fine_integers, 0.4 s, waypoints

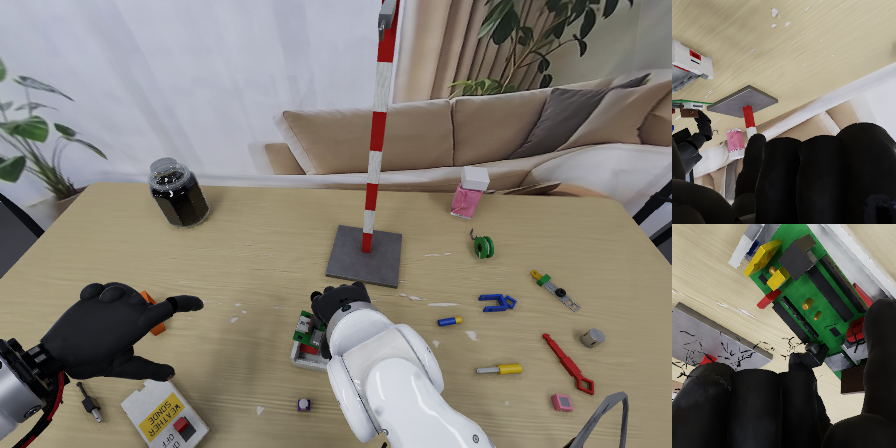R 387 -7 97, -6 36 -93, -99 8 9, 55, tips -5 -110 211, 10 -176 203, -4 -128 129, 4 -129 100, 23 -132 101. L 342 232 195, 9 -41 -91, 95 -24 21, 69, tips -43 114 201, -25 202 197, -21 139 96, -6 135 87, 10 128 81. Camera 161 -12 621, 68 1 -74, 0 -100 -1
38704,-651,9723,-19528,21528,4583,5470,-491,-11046,21107,991,-17584,20260,-412,-12822,12860,436,-12860,10018,2342,-13178,10124,34208,23184,19456,21928,16308,-2427,6947,-4251,11352,20065,-2518,20218,19700,-2068,13857,9607,-592,13504,8684,1044,12775,8068

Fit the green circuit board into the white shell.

38704,-451,8323,-19531,21512,4619,1055,-528,-11091,21109,965,-17630,20278,-412,-12822,12860,436,-12860,10018,2342,-13178,10124,34277,23231,19414,21924,16309,-2426,7311,-4214,11362,20069,-2493,20190,19698,-2068,13858,9607,-593,13505,8683,1044,12775,8068
